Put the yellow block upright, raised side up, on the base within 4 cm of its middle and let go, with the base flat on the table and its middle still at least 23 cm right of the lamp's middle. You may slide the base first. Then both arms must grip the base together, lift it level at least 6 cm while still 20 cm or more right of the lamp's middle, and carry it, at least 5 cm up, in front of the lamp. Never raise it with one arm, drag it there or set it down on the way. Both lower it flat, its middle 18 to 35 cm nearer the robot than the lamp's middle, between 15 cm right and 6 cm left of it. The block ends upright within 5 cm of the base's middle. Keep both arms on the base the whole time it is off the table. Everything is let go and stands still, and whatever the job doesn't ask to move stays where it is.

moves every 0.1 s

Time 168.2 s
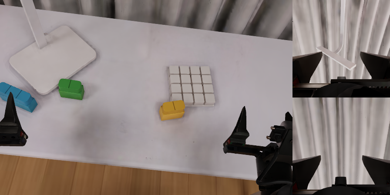C562 R573629312509505599400499509084 L441623312500503600400503500085

R499503505497497500500 L510501502498504500500
R498506510494494500500 L520502505495508500500
R495506516495492500500 L528501508495510501500
R494502521497491500500 L531499510496510501500
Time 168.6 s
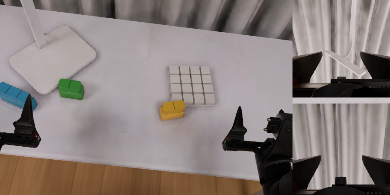C562 R573634315505515599400499505084 L449626314510510599401503510085

R496502522498491500494 L532500513496509501500
R496501522498491499494 L532500514497509501500
R496504521498491499495 L531501515497509500494
R496508520497491499500 L531502515497509500494
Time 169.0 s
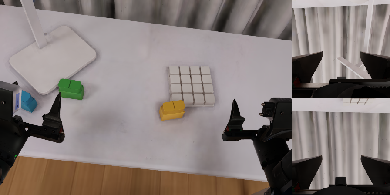C562 R572640323494525597400498494078 L463629319525519595403502525082

R496512517497491499500 L532506514497510501495
R495513516497491498500 L532509513497510501500
R495515514496491498500 L532511511497511501500
R495516513496491498500 L532512510498511501500
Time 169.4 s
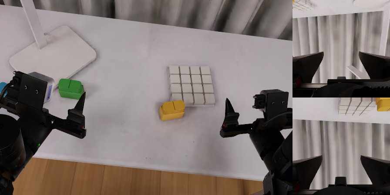C562 R571648328485533593401498484078 L475635324536527589407502537079

R494518512496491498494 L532514507498511502500
R494518512496491498494 L532515506497512502500
R494518514495491498495 L532517504497512502495
R494518515495491498500 L532518502497512503495
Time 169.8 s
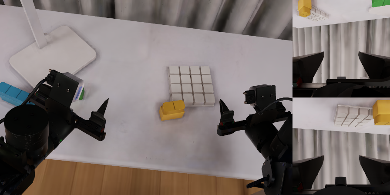C562 R570656333477541588403499475071 L487643325548534581414502550076

R495519515494491498500 L532517503497511503500
R494521515493491498500 L533515505497511503500
R494521515493491498495 L534515507497511503500
R494521513493491498495 L534515507497512504500
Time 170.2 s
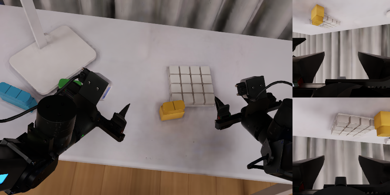C562 R569664339470549582406500466068 L500650328557540572421502562075

R494519511493491498495 L534515507497512504495
R493518509493491498500 L534516507496512505495
R493516507493491498500 L534518506495512505500
R493515506493491498500 L533519506495512506500
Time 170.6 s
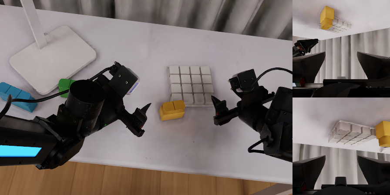C562 R568670344465556575410500457065 L513654331565546561431502572070

R494514504493491498500 L532520505495512506500
R493514502492491498500 L531520505496512506500
R493513501492490498494 L526520503496512506495
R494512501492490498494 L522519502496512507495
